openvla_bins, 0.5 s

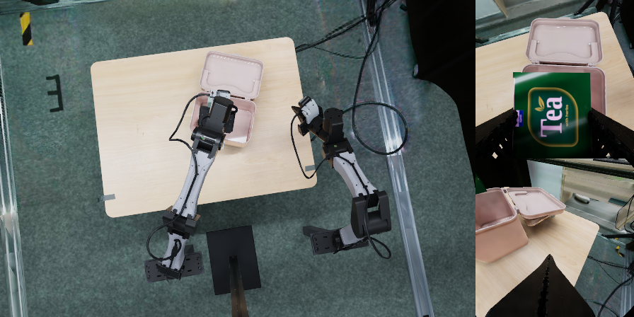R 199 -174 1362, -61 -58 54, 73 -68 11, 0. L -66 -151 1281, 1 -42 91, 99 15 5, 66. Camera 1456, 3 -12 -99

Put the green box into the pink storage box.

124 126 130 131 126 126 0 128 124 129 128 128 132 67
